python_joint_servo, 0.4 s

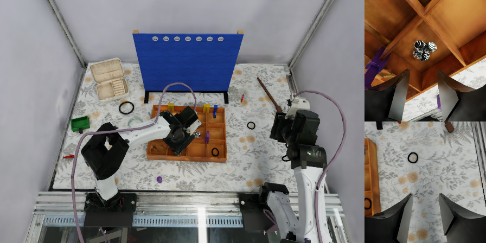R joints -8 41 49 -45 0 0, 228 -336 223, 80 -11 -60, -14 -99 -1, 41. L joints -49 103 69 -44 1 -4, 220 52 57, 16 -16 -97, -71 -71 0, 43. Camera -176 25 981, 50 0 -87, 0 -100 0
right.servo_j([-0.140, 0.720, 0.858, -0.790, -0.004, -0.001])
right.gripper.move(0.041)
left.servo_j([-0.862, 1.792, 1.207, -0.764, 0.020, -0.071])
left.gripper.move(0.043)

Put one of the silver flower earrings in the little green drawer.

left.servo_j([-0.864, 1.826, 1.194, -0.697, 0.011, -0.078])
left.gripper.move(0.044)
